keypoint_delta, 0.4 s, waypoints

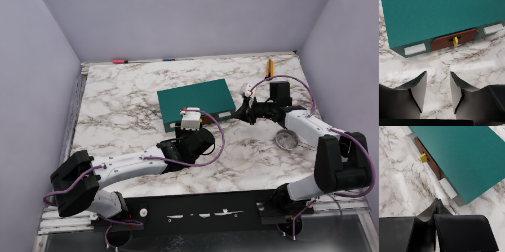R 170 770 470, -86 42 30, 33 0 95, 0. L -10 758 383, 6 48 88, 100 -2 -5, 39. Camera 890, -1 88 48, 100 2 0

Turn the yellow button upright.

R500500500500500500500500500 L495500491508509493499506497
